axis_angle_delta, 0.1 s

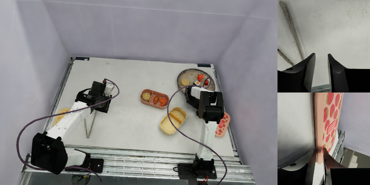R 300 -431 15, -29 -83 -47, -22 -42 88, 13. L 291 224 121, 48 -13 -87, -26 -96 0, 25. Camera -123 32 950, 54 0 -84, 5 -100 3

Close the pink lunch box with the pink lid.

right position: 0.4 -0.1 -0.4; rotation: 0.13 -0.94 -0.31 3.6; gripper: 1.4
left position: 0.0 0.0 0.0; gripper: 2.6
